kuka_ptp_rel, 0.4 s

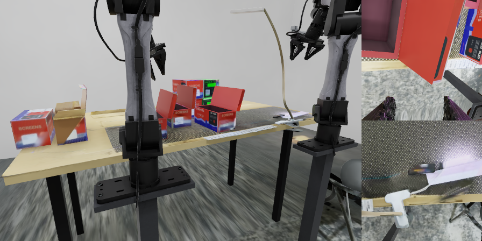R joints -42 91 111 -89 -17 -38, 276 -484 302, 46 -1 -89, -1 -100 1, 94. L joints -12 90 95 -83 21 -25, 285 191 235, 11 -38 -92, 16 -90 39, 39. Camera -389 383 254, 89 -37 -26, -38 -92 0

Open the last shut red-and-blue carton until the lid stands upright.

L: PTP_REL {A1 0.54, A2 -3.33, A3 -0.76, A4 -1.71, A5 0.25, A6 0.58}
L: GRIP(94.0)
